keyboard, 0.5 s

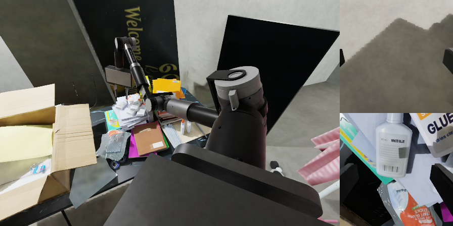R -283 549 772, -13 99 -7, 96 11 -24, 57. L -700 1030 -207, -68 66 32, 41 -2 91, 82. Base. Head -66 41. Camera 741, 0 66 75, 100 0 0

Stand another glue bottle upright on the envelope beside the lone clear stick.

R> a5 f5 w6 i3 e4 l7 B 0 0 0.1
